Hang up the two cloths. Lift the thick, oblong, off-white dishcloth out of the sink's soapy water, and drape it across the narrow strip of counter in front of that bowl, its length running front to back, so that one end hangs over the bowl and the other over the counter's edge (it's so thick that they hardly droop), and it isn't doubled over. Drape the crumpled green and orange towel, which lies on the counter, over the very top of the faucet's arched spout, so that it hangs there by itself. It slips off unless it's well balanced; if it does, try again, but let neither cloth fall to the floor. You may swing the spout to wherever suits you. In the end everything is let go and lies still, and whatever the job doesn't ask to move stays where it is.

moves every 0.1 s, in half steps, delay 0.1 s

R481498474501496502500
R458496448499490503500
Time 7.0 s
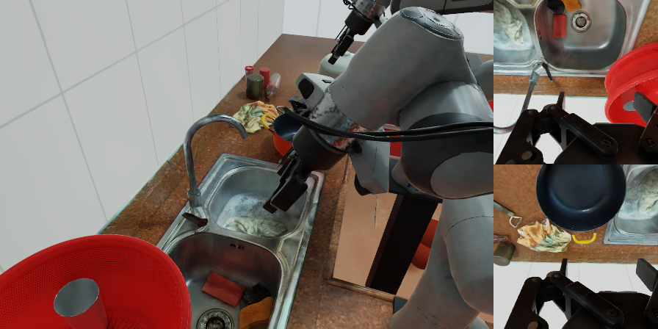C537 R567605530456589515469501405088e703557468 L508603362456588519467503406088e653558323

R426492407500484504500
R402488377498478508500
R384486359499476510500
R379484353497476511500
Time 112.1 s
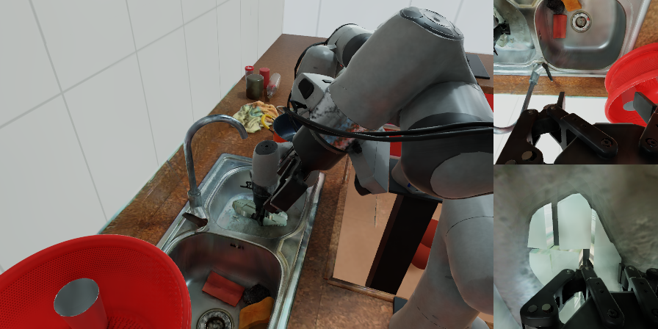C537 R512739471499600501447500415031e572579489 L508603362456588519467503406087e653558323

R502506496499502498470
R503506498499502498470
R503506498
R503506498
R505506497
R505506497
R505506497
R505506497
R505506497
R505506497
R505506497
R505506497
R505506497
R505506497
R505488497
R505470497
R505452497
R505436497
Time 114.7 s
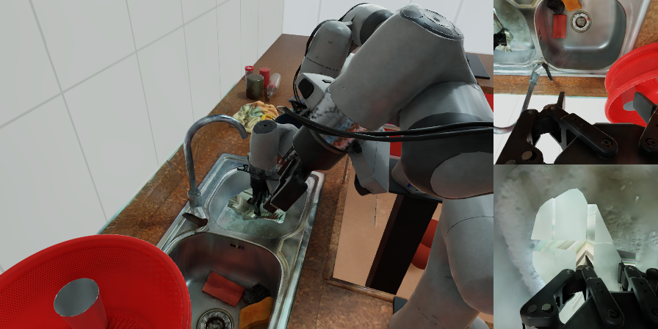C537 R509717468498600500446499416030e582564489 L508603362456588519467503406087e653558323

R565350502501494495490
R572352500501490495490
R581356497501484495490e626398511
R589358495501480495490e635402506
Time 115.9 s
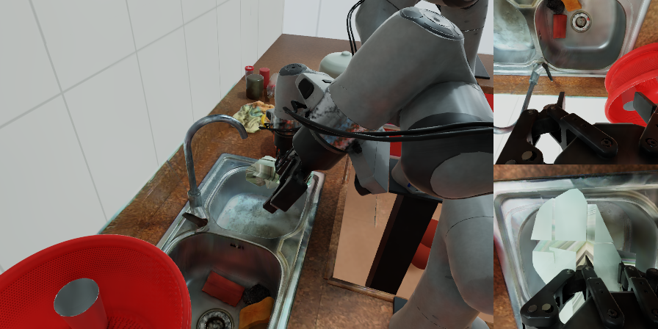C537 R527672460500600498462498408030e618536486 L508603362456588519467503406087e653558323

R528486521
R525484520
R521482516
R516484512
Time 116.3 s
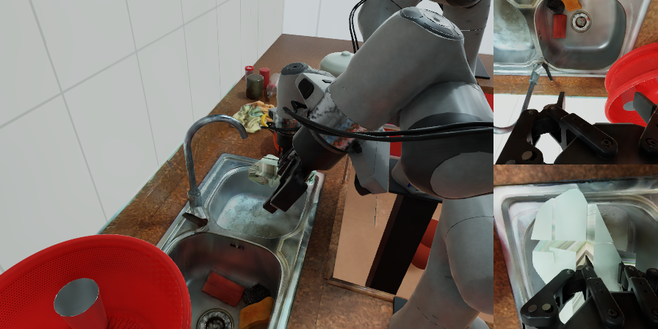C537 R529672462501600499462499407030e620536486 L508603362456588519467503406087e653558323

R510488506
R504494500
hold
R496504498
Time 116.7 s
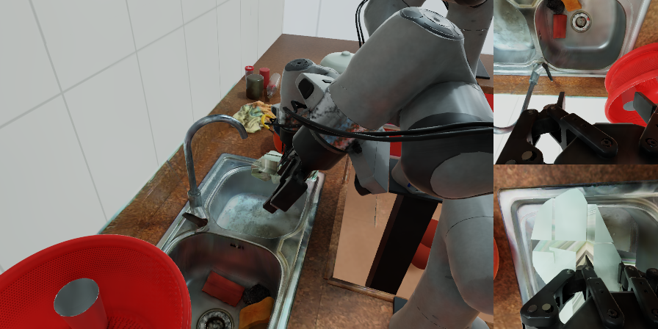C537 R531670463501600500463500407030e623534485 L508603362456588519467503406087e653558323

R495504499
R495504499
R495504499
R495504499
R495504499
R495504499
R495504499
R495504499
R495502499
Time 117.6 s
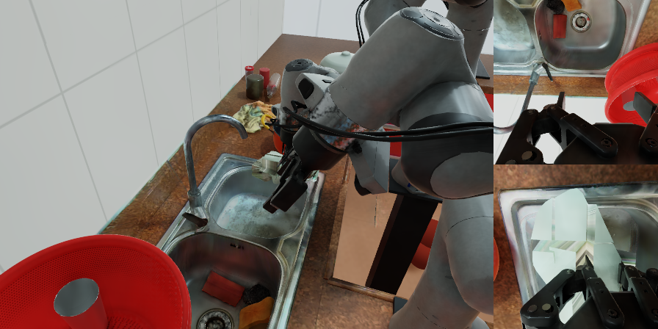C537 R532670463501600500463501407030e623534485 L508603362456588519467503406087e653558323

R493500500
R495500499
hold
hold
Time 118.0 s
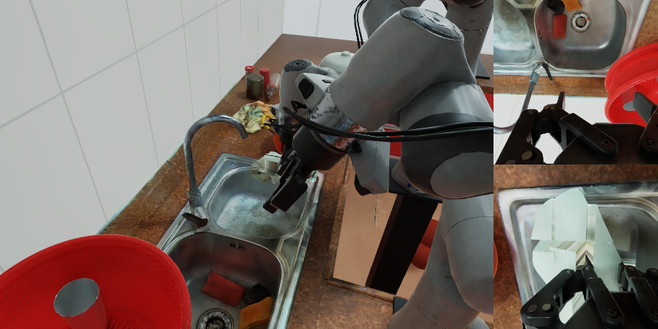C537 R531670463501600500462500407030e623535486 L508603362456588519467503406087e653558323

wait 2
R523504484
R547508469501498502490
R569512451
R586512441
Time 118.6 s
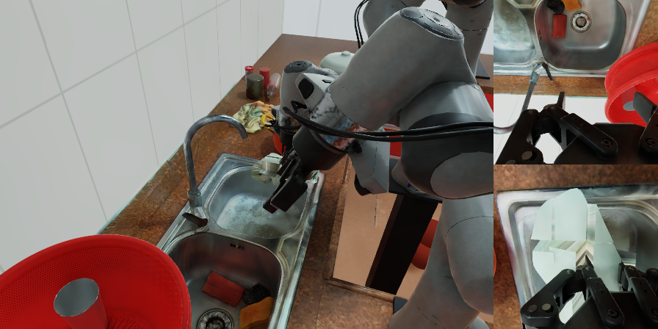C537 R533672461502600499463500407030e623535485 L508603362456588519467503406087e653558323

R595506441503500505490
R600502445504502507490
R597506451505502509490
R593512458505502509490
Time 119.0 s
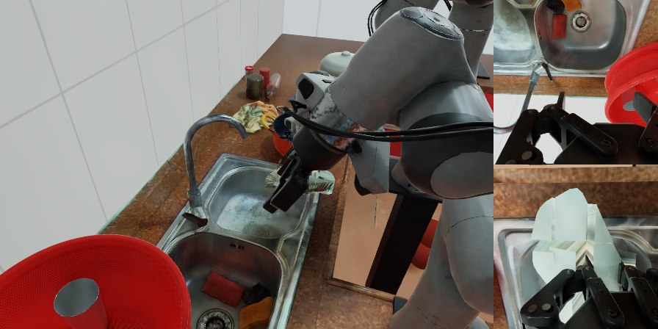C537 R544675451503600498466499406030e627534482 L508603362456588519467503406087e653558323

R574526472504504507490
R557538483504504507490
R536550495503504505490
R523560500503504505490
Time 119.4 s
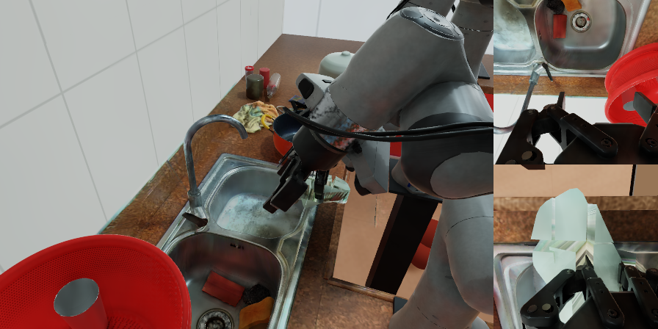C537 R554679445501600499466499406030e630533480 L508603362456588519467503406087e653558323

R524560498
R527556494
R534540492
R538526490
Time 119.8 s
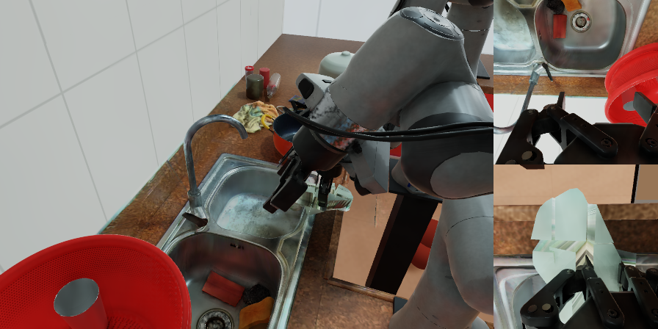C537 R557686445500600500465500406030e625534481 L508603362456588519467503406087e653558323

R541516491
R543510487
R541512488
R538514490
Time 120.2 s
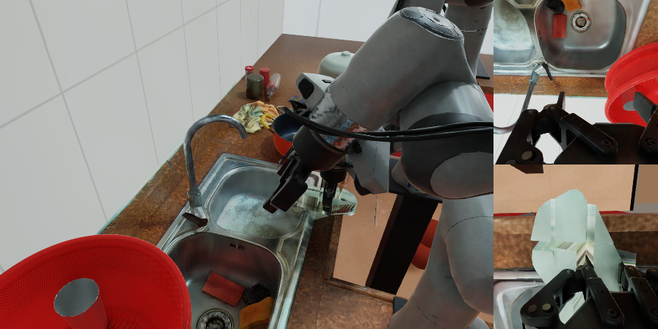C537 R561689443501600499465499406030e623535481 L508603362456588519467503406087e653558323

R530512496
R525510499
R521508500
R521506500
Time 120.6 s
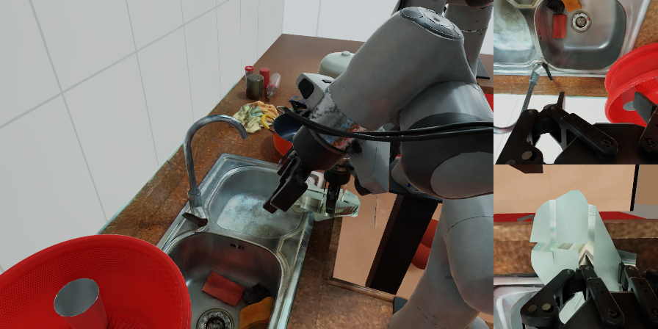C537 R563690442500600499465499406030e623535480 L508603362456588519467503406087e653558323

R521506500
R521506500
R519506501
R514504501
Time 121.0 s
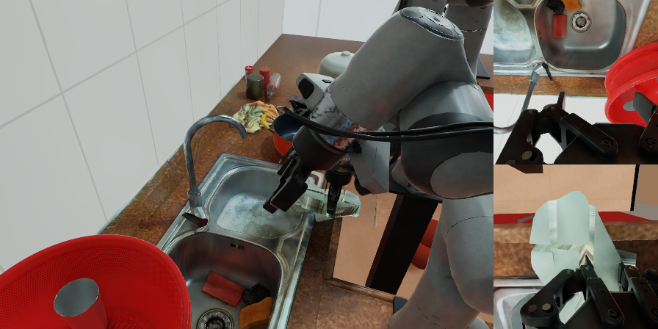C537 R564691442499600500465499406030e623535480 L508603362456588519467503406087e653558323

R508502502
R506500503
R505500504
R505500504
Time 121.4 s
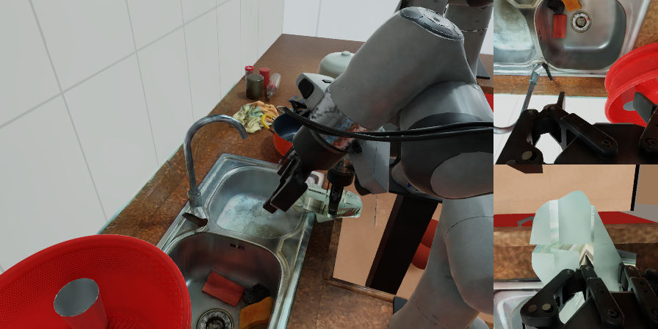C537 R565691442499600500465499407030e623535480 L508603362456588519467503406087e653558323

R505500504
R504500502
R502500503
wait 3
R501500502501500497514
R501500502501500497508
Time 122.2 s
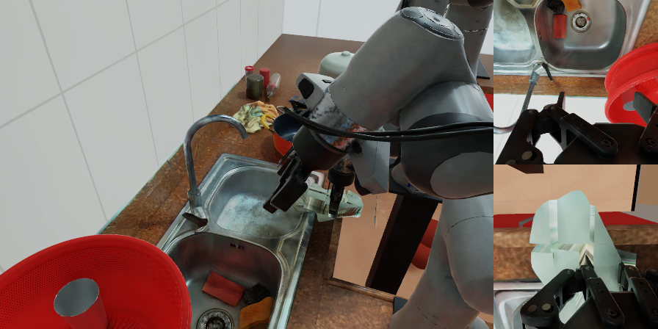C537 R565691442499600500465500406030e624535480 L508603362456588519467503406087e653558323

R501500502501500497508
hold
hold
hold
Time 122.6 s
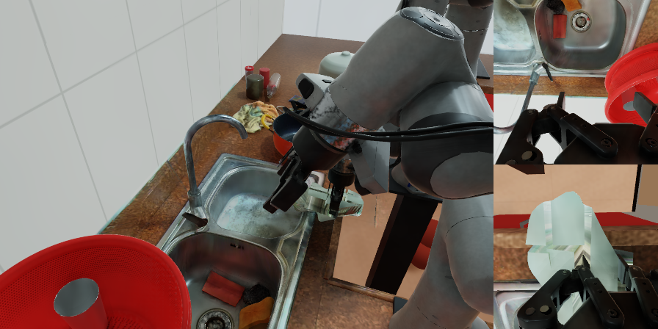C537 R566691442499600501465500406038e624535480 L508603362456588519467503406087e653558323

hold
R495498499
R495498499
R495498499
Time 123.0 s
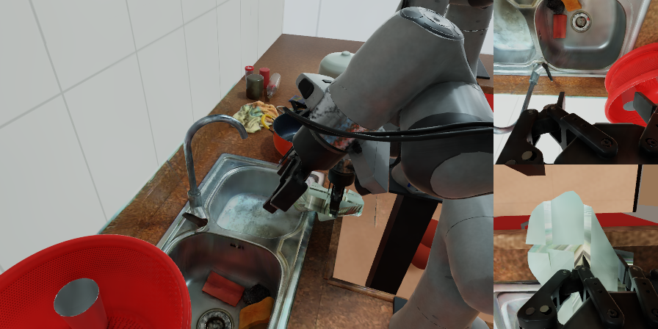C537 R566691442500600501464501407038e624535480 L508603362456588519467503406087e653558323

R495486499
R495472499
R495458499
R491446501
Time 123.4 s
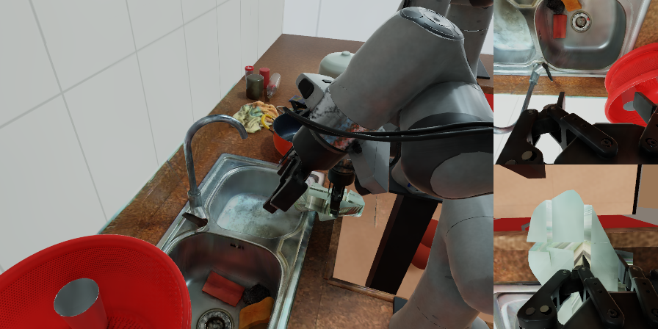C537 R566690442502600500464501407038e625534480 L508603362456588519467503406087e653558323

R489440502501498506500
R488436503502498508500
R490424506502498508500
R492410507501498506500
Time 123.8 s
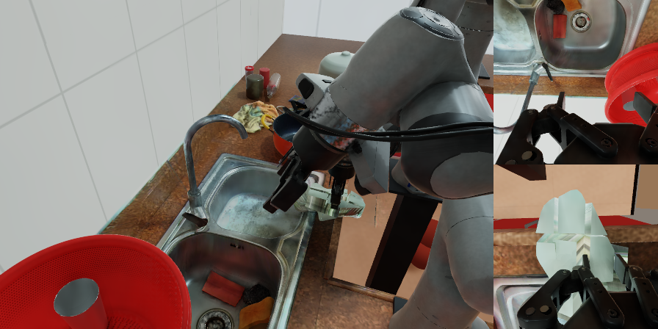C537 R566684442502600500464501407038e634533478 L508603362456588519467503406087e653558323

R491380512501498506500
R488352519501498506500
R478342547501494509500
R469342571501490509500
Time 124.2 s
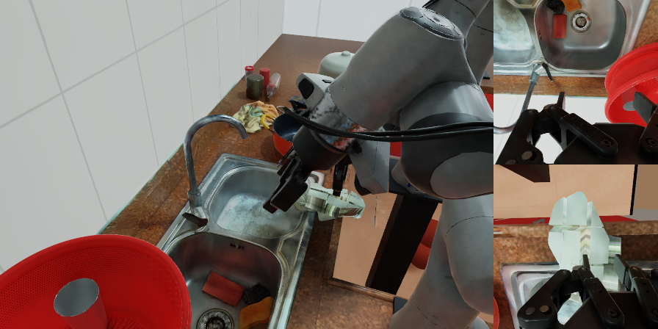C537 R566670444503600500464502407038e650532478 L508603362456588519467503406087e653558323

R456374613499482510500
R444406640500476507500
R435436664500472504500
R426454681502470503500
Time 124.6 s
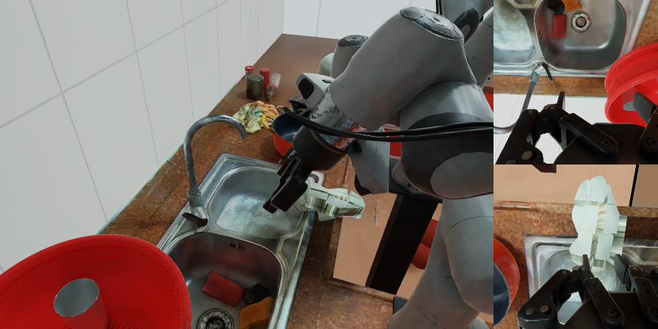C537 R560651458500600499473499404038e665533481 L508603362456588519467503406087e653558323

R421460684503468501500
R419462685504468500500
R417464681504468500500
R414466680506468499505
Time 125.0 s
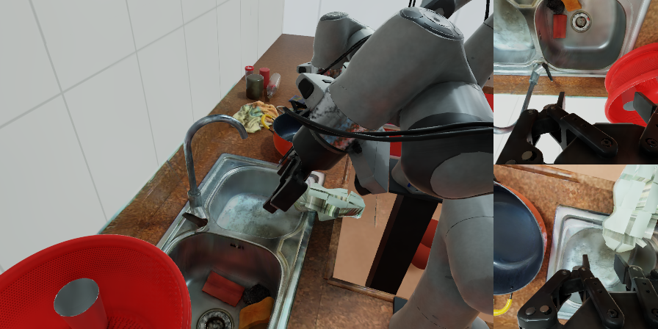C537 R551644483499600498488497401038e663533483 L508603362456588519467503406087e653558323

R414470683506468499505
R413472686506468499500
R413478690506468499500
R414484695507468496500
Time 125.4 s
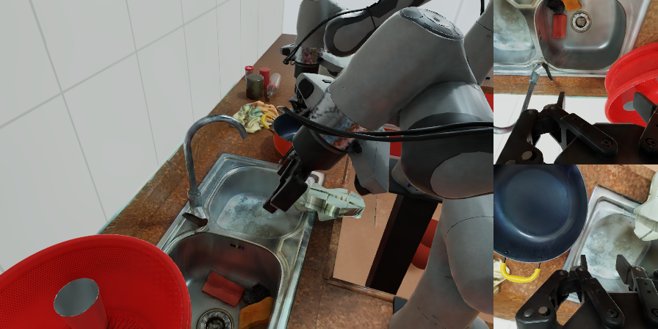C537 R541639507498600497504497400043e653531487 L508603362456588519467503406087e653558323

R413492698507468496500
R412498700509470495500
R411506703509472495500
R414514704509472495500
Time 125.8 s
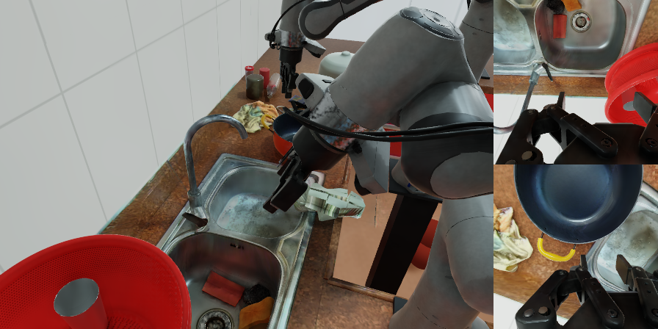C537 R531635532497600496520497402043e639532493 L508603362456588519467503406087e653558323

R415520706509474495500
R414526704507474496500
R413530702505474497500
R413532702503474498500
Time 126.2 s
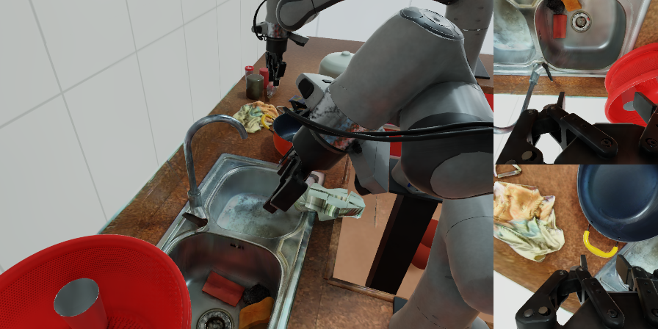C537 R522636558498600498533499406043e623536502 L508603362456588519467503406087e653558323

R414552697502476496500
R418570690504480495500
R431590657505486497500
R442602628505492497500
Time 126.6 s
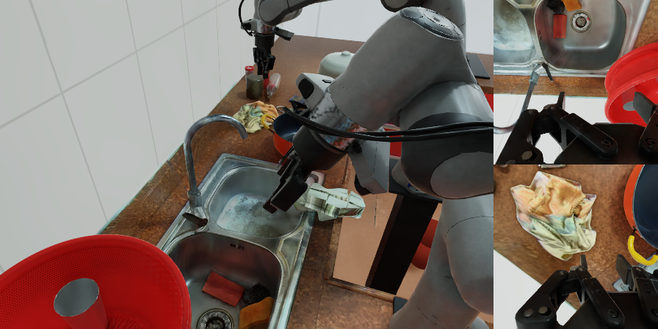C537 R513641583498600498544499410043e607546513 L508603362456588519467503406087e653558323

R458580584
R469548555
R477520536
R485504527
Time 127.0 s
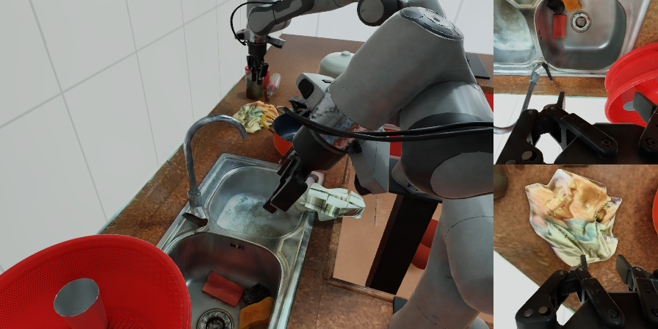C537 R508651593500600498547498412043e598555520 L508603362456588519467503406087e653558323

R492502526
R498506524
R500512521
R501514518
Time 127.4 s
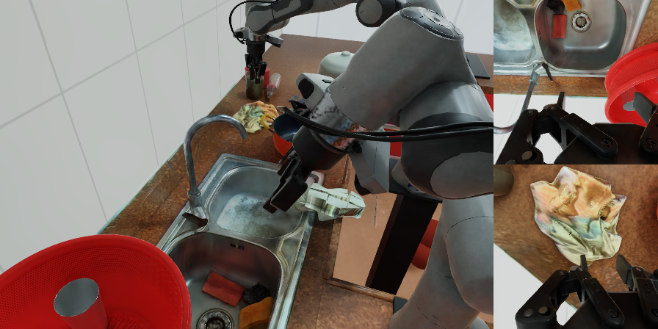C537 R507650594499600498547499412043e597556521 L508603362456588519467503406087e653558323

R500510512
R498506508
R498500504
R499496503
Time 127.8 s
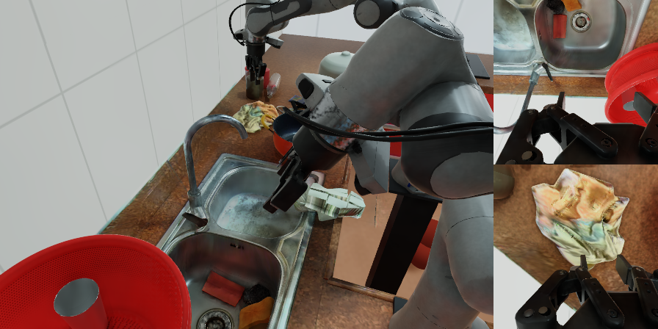C537 R507652596500600498546499411043e597557522 L508603362456588519467503406087e653558323

R499496503
hold
hold
hold
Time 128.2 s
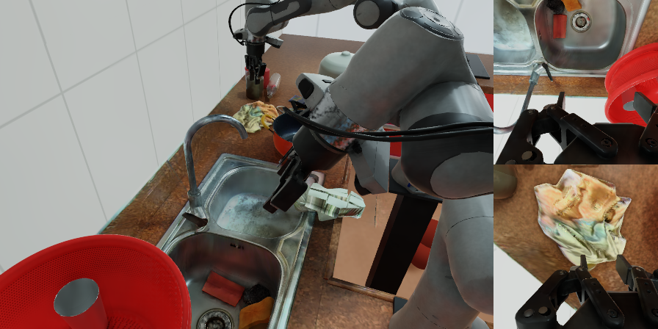C537 R506652596499600499547500412043e597558522 L508603362456588519467503406087e653558323

hold
R502500496
R502500496
R502500496
R502500496
R502500496
R502500496
R502500496
R502500496
R503528498
R503556501
R501596502500504500500
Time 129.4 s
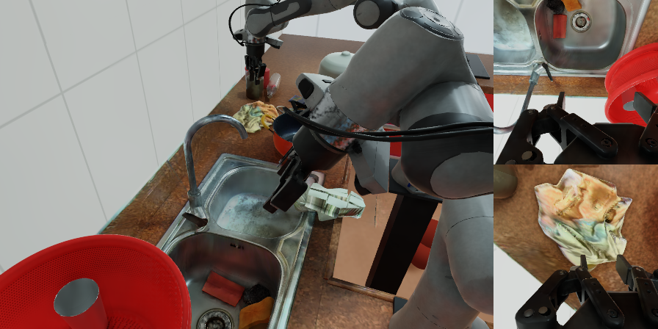C537 R506653596499600500547500412043e596558522 L508603362456588519467503406087e653558323

R500628504
R498638508
R496636509
R494608510497504499500
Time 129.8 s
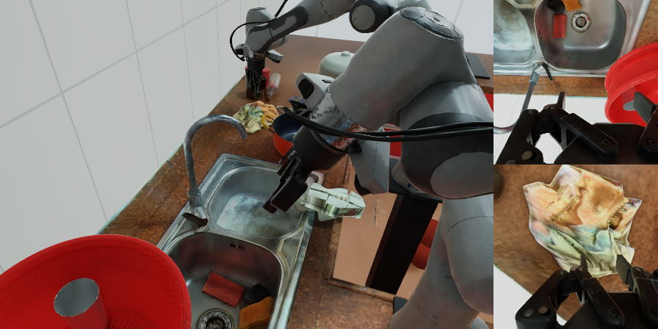C537 R507669596500600501546501411043e594561523 L508603362456588519467503406087e653558323

R493580511
R491558512
R489546513
R489544513
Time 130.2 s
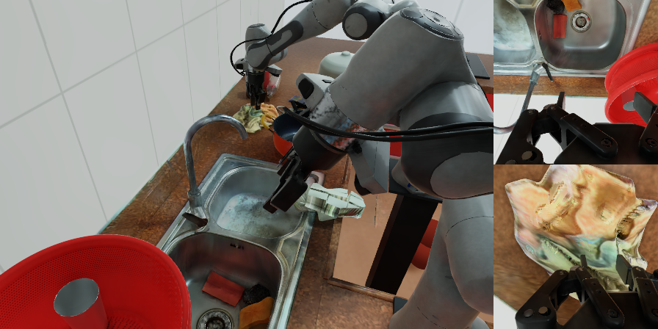C537 R508682595501600500546500411043e590567526 L508603362456588519467503406087e653558323

R489548513
R488538511
R488526511
R488516511499502503460
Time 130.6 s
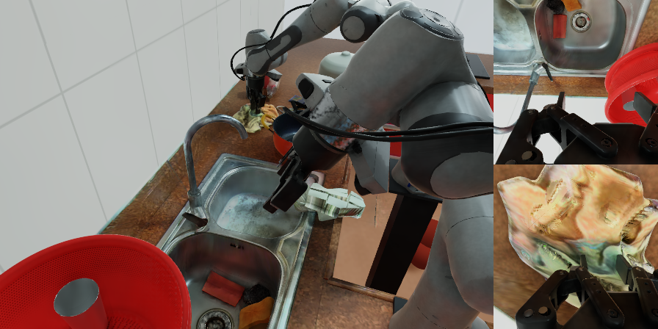C537 R508687596501600500546500411043e589569527 L508603362456588519467503406087e653558323

R488516511499502503460
R490518510498502501461
R495518507497502502471
R498518504496502500480
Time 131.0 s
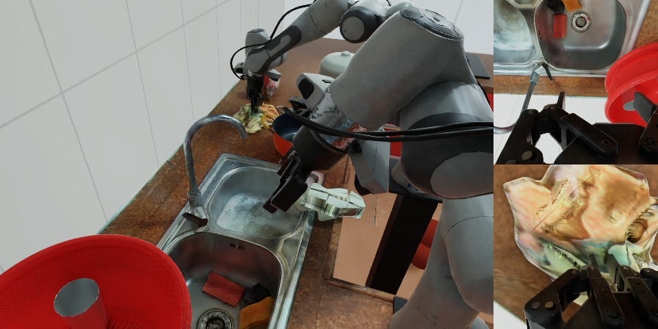C537 R507687597500600501546501411015e589569527 L508603362456588519467503406087e653558323

R498520501497502499490
R498518501497502499491
R500516500497502499491
R500516500
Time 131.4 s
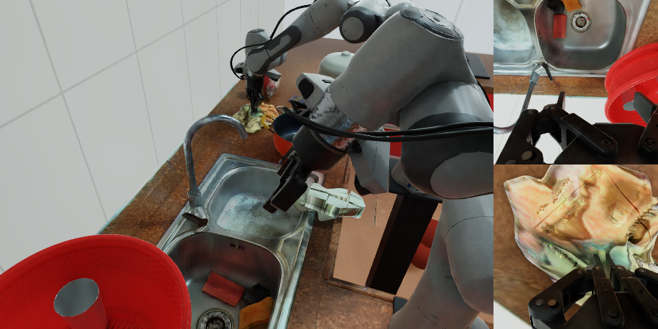C537 R507687597500600501545501411009e589569527 L508603362456588519467503406087e653558323

R500516500
R500516500
R500516500
R500508500510500494491
R500500500522500490491
R501492502537500484491
R503482498548500479491
R506474494545500481491
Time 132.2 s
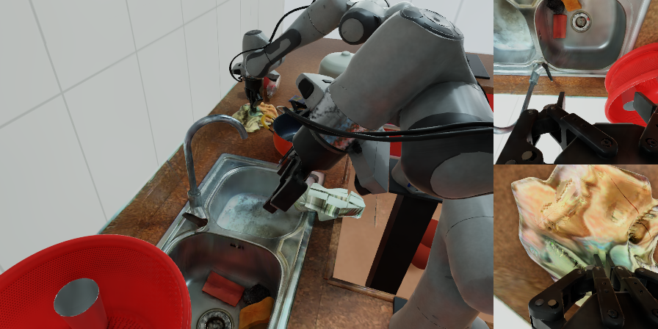C537 R506686598504599511545508411009e588569524 L508603362456588519467503406087e653558323

R510468494535502485491
R516454496522502490491
R521442500515502494491
R523430500511502496491
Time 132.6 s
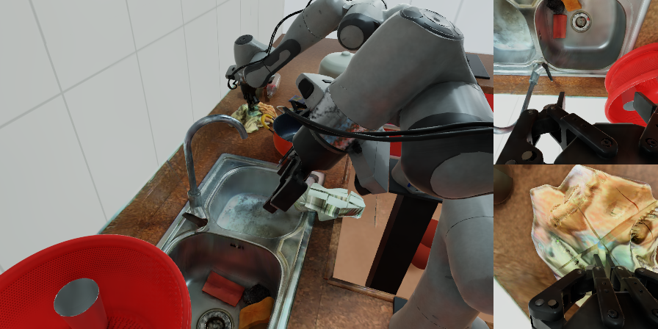C537 R503684597510596527547520414009e584569517 L508603362456588519467503406087e653558323

R524420498509502495491
R524434493506502494491
R525450491503502494491
R525466491
